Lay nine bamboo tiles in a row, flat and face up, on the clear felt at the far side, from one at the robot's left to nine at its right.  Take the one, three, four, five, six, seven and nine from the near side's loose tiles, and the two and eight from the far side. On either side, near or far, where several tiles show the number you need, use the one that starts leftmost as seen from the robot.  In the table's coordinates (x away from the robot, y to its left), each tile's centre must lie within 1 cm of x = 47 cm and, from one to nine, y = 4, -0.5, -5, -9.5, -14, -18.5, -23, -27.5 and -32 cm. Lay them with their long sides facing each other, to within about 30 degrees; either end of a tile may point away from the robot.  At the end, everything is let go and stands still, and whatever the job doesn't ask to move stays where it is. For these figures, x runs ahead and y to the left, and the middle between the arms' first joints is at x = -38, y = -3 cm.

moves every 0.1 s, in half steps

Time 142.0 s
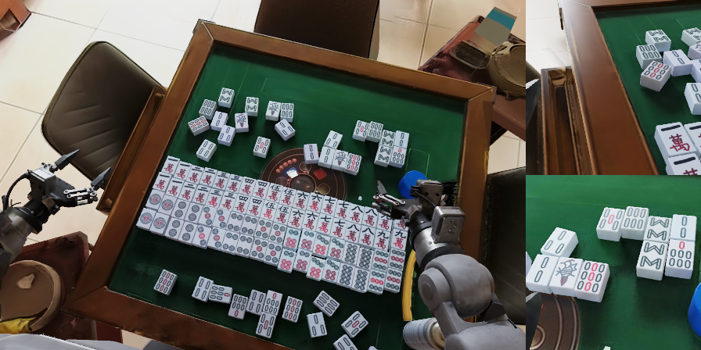C567 R575701331500557582600499501089e593640180 L408701347550526583586499449088e355712201

R483506487496496500460
R467512474492492500460
R439528443484480499470
R420540418478472499488
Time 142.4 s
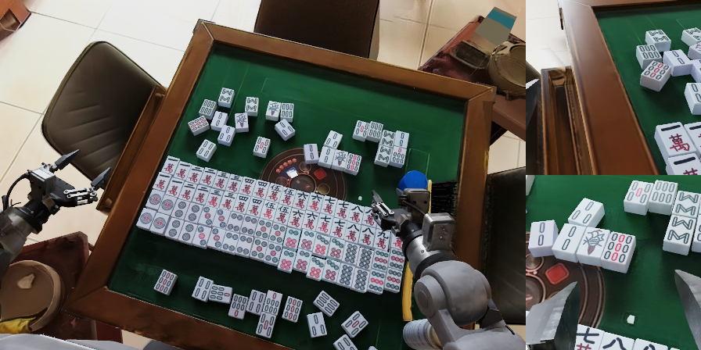C567 R566704323492563577599500511050e590633178 L408701347550526583586499449088e355712201

R427548396472468495500
R438552383468466492500
R463552374469468488500e449386487
R477554369469466488500e442386495
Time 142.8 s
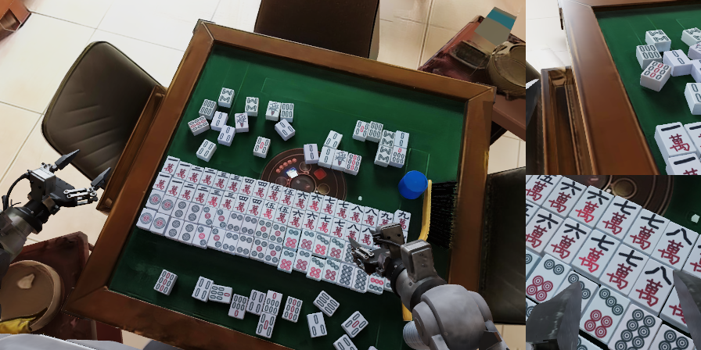C567 R553714299478578558593499536049e582614174 L408701347550526583586499449088e355712201

R497558362467468486500
R511554362469470484500
R523550365473470485500
R531550367473472485500
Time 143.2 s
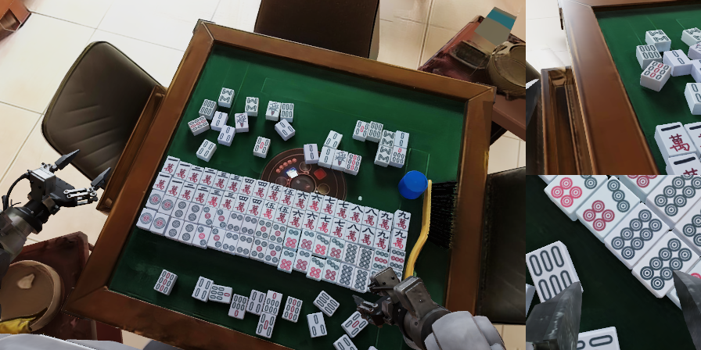C567 R555725272477591535581499558049e572599174 L408701347550526583586499449088e355712201

R537552368473474483500
R537554370475474483500
R532558380479478483500
R526562391481482485500
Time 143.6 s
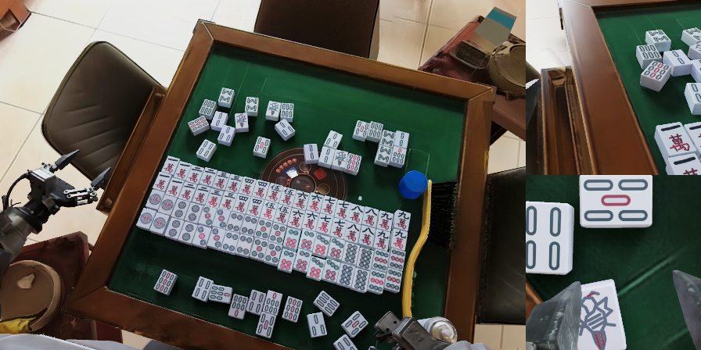C567 R563736247485598516569498573049e567592178 L408701347550526583586499449088e355712201

R512548433488490493500
R502532470494496500500
R498514492
R500504498
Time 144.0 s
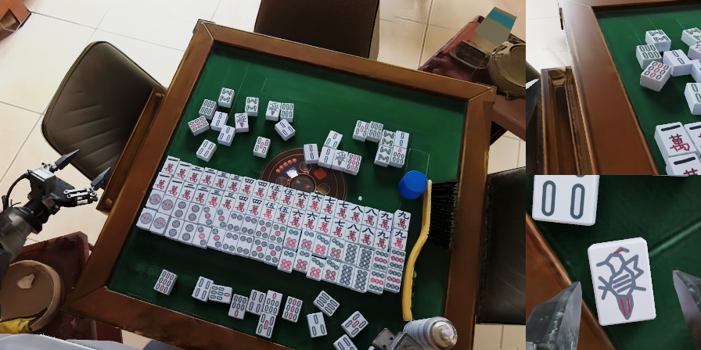C567 R564742241486598512566500575049e569592180 L408701347550526583586499449088e355712201

hold
hold
R498510502
R494518506
R492528504
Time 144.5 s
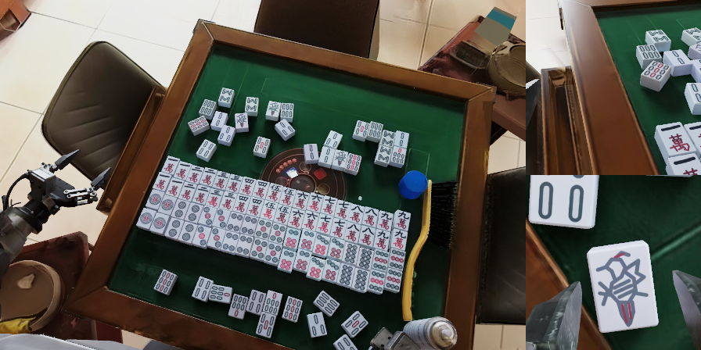C567 R563744241486598512566500575049e571594181 L408701347550526583586499449088e355712201

R496534502
R498530500
R500526498
R500516498
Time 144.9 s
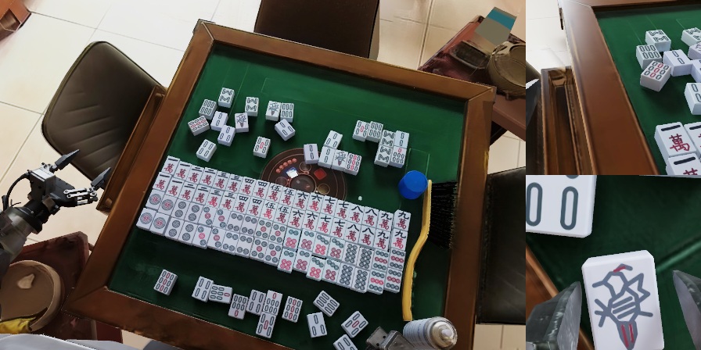C567 R563750242486598512566500575049e575598183 L408701347550526583586499449088e355712201

R500508498
R502504500500498498473
R502502500500498498473
R500498500500500500481
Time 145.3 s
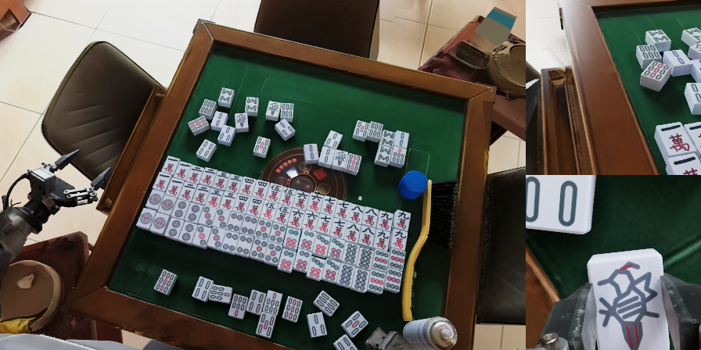C567 R563750241487598512566500575034e576598183 L408701347550526583586499449088e355712201

R500496500500500500489
R500480500500500500489
R498466500500500500489
R502460504
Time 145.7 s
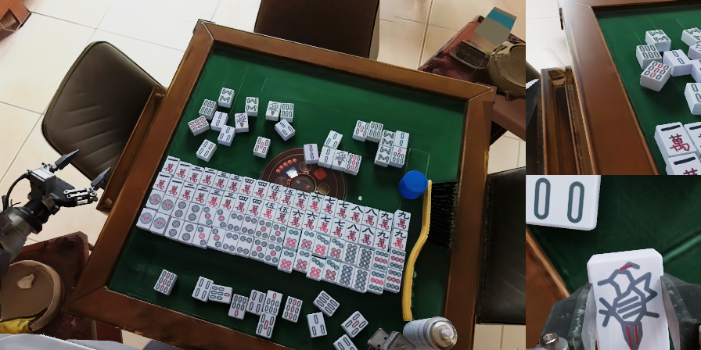C567 R563746241487598511566501575034e573596182 L408701347550526583586499449088e355712201

R502460504
R502476504
R500490504
R498498502
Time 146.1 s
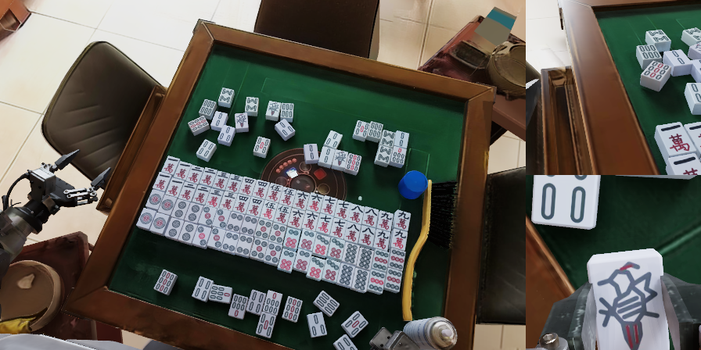C567 R563743241487599511566500575034e570592181 L408701347550526583586499449088e355712201

hold
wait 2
R493486512500502502490
R487474523502506502490
R469472562502514500490
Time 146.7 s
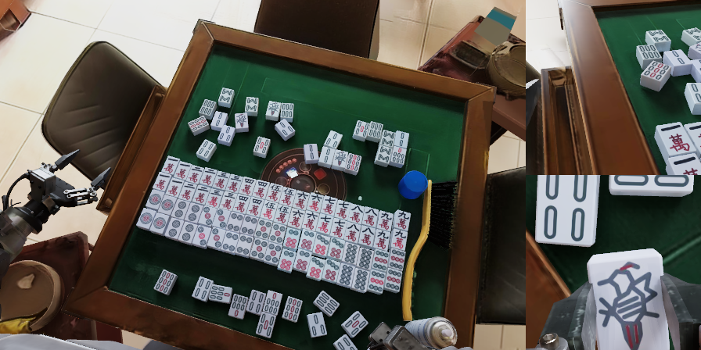C567 R561740245486598512570501572034e571594181 L408701347550526583586499449088e355712201

R445474593502520500490
R428480620506520502490
R421486626508522504490
R426490618508520504490e560556583
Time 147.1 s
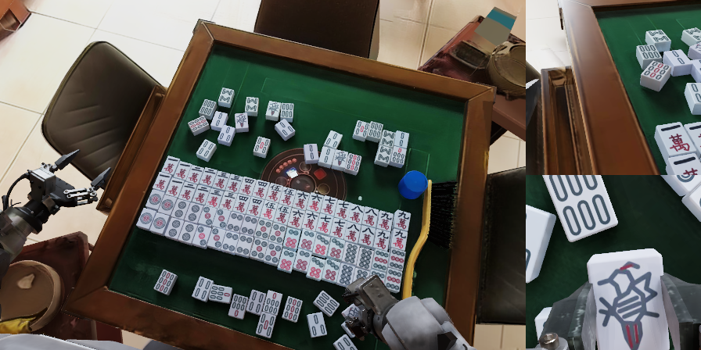C567 R548736267488598517582501557034e582607186 L408701347550526583586499449088e355712201

R432494607506518504490e524498621
R443502597502518500490
R439504601500520500490
R430504610500522500490e457454676
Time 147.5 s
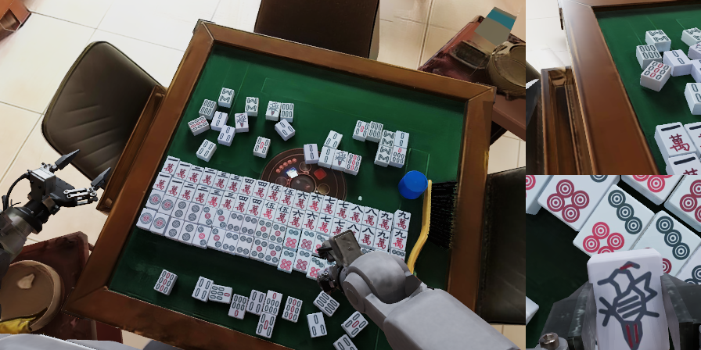C567 R536735289489597521591502541034e584607212 L408701347550526583586499449088e355712201

R428504620502522498490e418430690
R432506621500522496490
R428506620500524498490
R425502626500526498490e397484637
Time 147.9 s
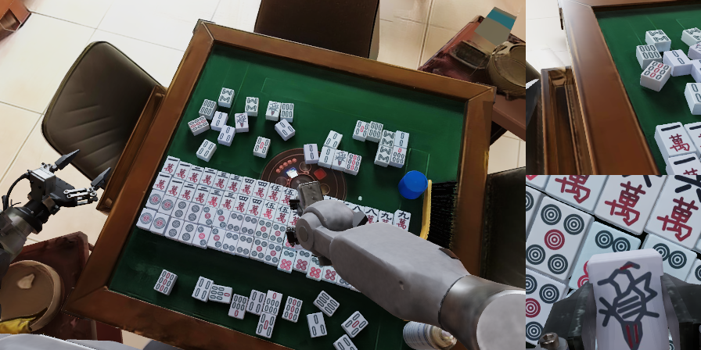C567 R521736312493597522598502521034e568599244 L408701347550526583586499449088e355712201

R425502626500526498490e391494624
R429500628500524496490
R425502626498526498490
R432502609498522498490e546654577
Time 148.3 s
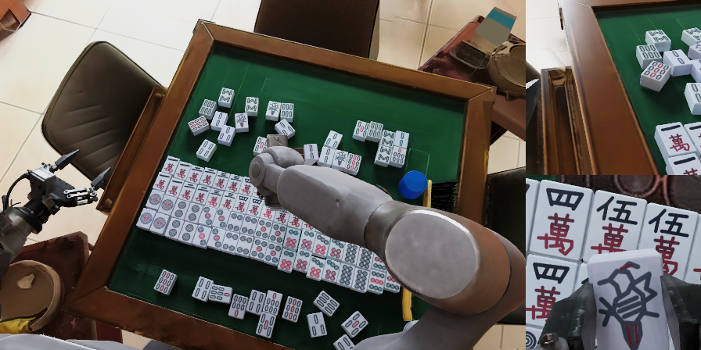C567 R509735337503598522600497502034e554607266 L408701347550526583586499449088e355712201

R431506587500518506490
R419508590497524510490
R414508604496528506490e464690576
R398520609493530512490
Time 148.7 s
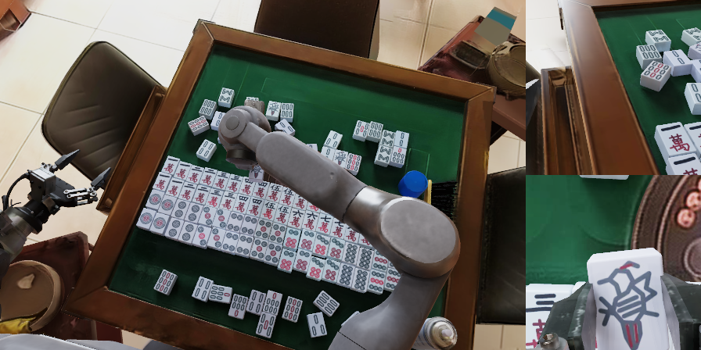C567 R495737357505598520599498484034e555641280 L408701347550526583586499449088e355712201

R404524607494528508490
R438538573498520504490
R466554538498512504490
R491554514e478550507
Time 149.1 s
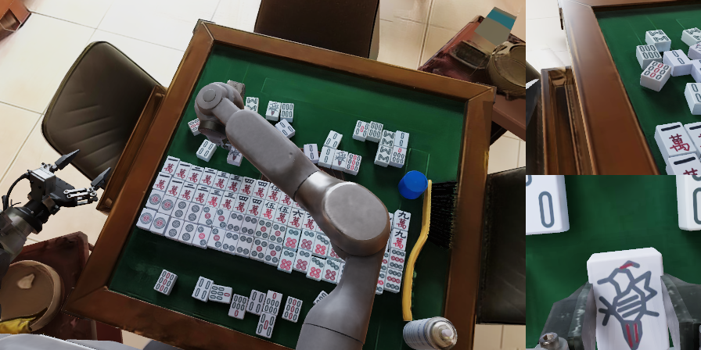C567 R485744370505598517596500473034e539654289 L408701347550526583586499449088e355712201

R502544504e492544500
R494530496
R496518498
R496508500
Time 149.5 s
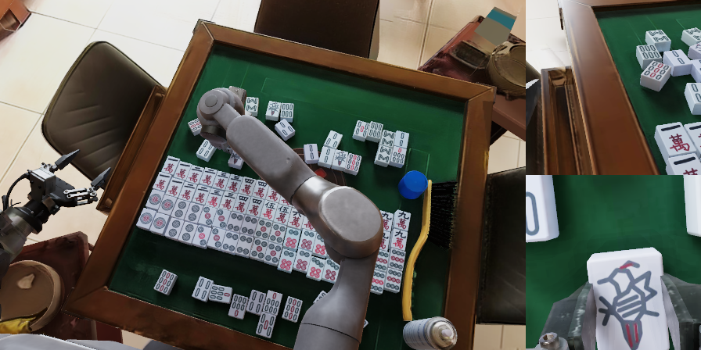C567 R485749370505598517596500472034e538659289 L408701347550526583586499449088e355712201

R498504500
R498504500500498500514
R500504500500498500512
R500502500500500500509
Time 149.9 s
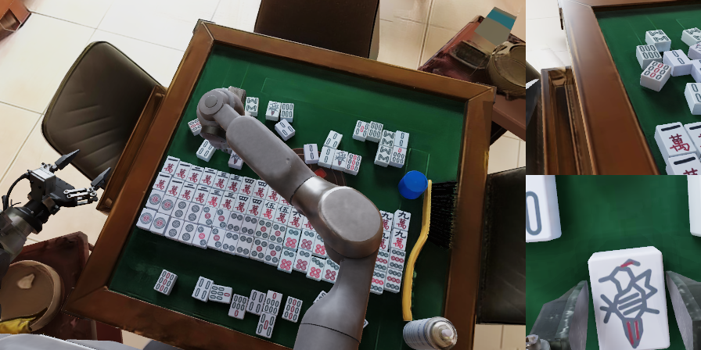C567 R484749370505598517596500473043e538659289 L408701347550526583586499449088e355712201

hold
hold
hold
R500496498 L515508513496498502464
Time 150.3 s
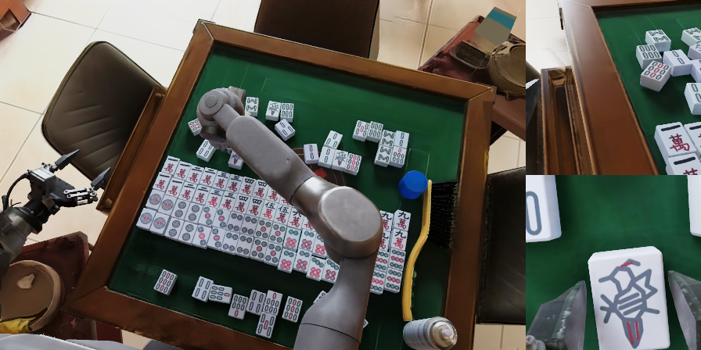C567 R484749370505598517596500472044e538659289 L408702347549527583586499450084e354712202

R500488498 L529518524492496504464
R506462498 L556524533490498507473e456494574
R512438499504498500500 L572532540485496509491e441486603
R555432489512496497500 L582536532483498509500
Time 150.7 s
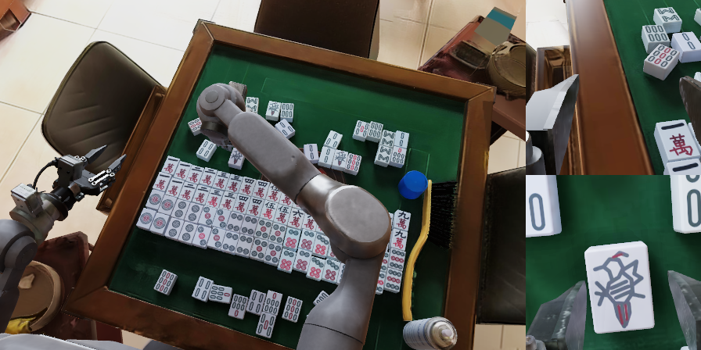C567 R487742369505598519596500473044e543656286 L418708355543537582589499454053e347711218

R594438471516494495500 L583534526486498507500
R620450460518492495500 L585538520485496509500e449454639
R624458458520490495500 L589542517483496509500e474462651
R627466453520490495500e621456400 L595542513485496509500
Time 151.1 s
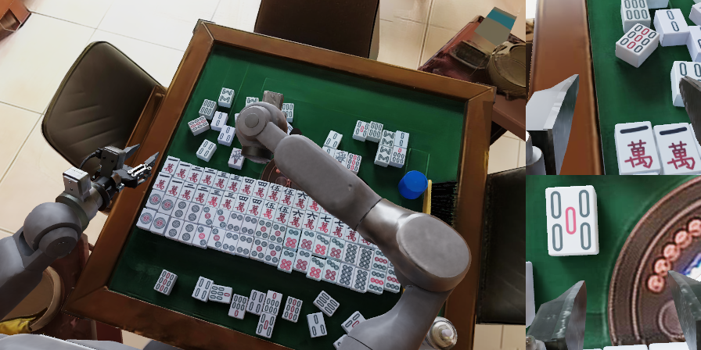C567 R510732363507594533598500479044e566650272 L435717359536549579591499459053e340705246

R627470451520492497500e610454390 L599542513488494507500
R635470451520492495500 L620546506486494505500e577528640
R633474449520492495500 L630548507486494507500e605538634
R629478447520492497500 L636552505490494507500
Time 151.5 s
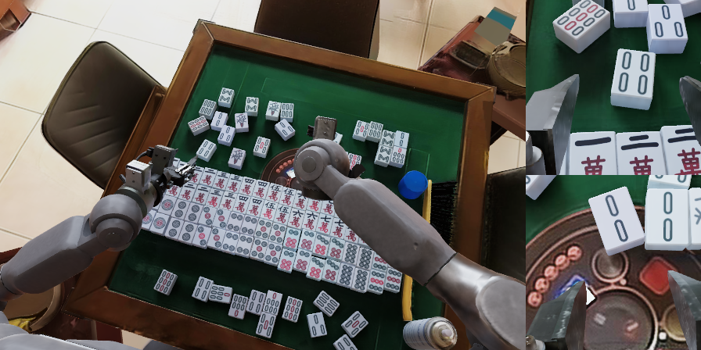C567 R536726355507587548599500486044e586645247 L458726361528558576594499466053e357713271

R629478447520492497500e564474355 L632556505492492506500
R631478449520494497500e548470352 L616564504492494504500e615532554
R635474449520494497500 L598566509494494504500e589508551
R633476449518494499500 L554550509496496504500
